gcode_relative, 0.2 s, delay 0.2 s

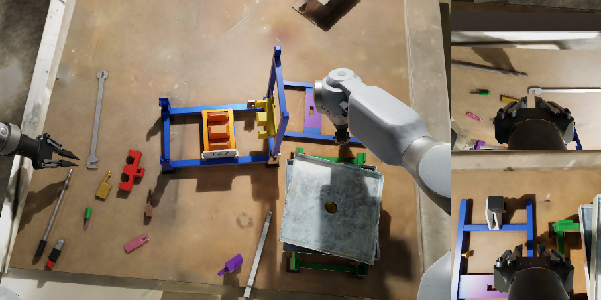R 604 -237 18, 0 -26 -97, -100 2 -1, 33. L 461 487 51, 4 -54 -84, 100 7 0, 16. Camera 156 56 1149, 32 3 -95, 8 -100 0

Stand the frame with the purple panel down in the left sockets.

T1 G91 G1 X-0.1 Y0.0 Z-1.1 A0.0 B0.0 C0.0 S0.0
T2 G91 G1 X0.0 Y0.0 Z0.0 A0.0 B0.0 C0.0 S16.3
